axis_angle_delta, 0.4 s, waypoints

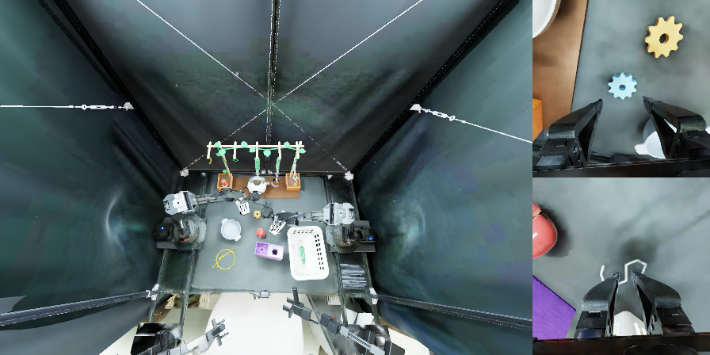R 48 -81 13, 0 0 -100, 82 -57 0, 17. L 156 157 57, 0 0 -100, -91 -41 0, 59. Camera -217 19 1254, 44 -1 -90, 2 -100 2

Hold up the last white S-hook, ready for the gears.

right position: 0.0 -0.1 -0.7; gripper: 1.6
left position: 0.0 0.0 0.0; gripper: 6.0
